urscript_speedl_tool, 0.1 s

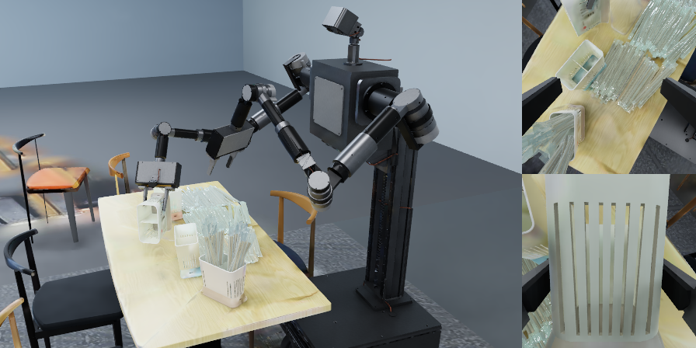R -379 758 1734, -8 83 -55, -98 3 19, 66. L -135 570 1624, -34 89 29, 64 0 77, 82. Camera 927, 0 34 94, 100 0 0

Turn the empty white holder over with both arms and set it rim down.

speedl(in_tool([-0.004, 0.004, -0.055, 0.08, 0.18, 0.01]), a=5) # right
rq_move(175) # right
speedl(in_tool([0.009, 0.019, 0.014, -0.03, 0.05, 0.05]), a=5) # left
rq_move(1) # left
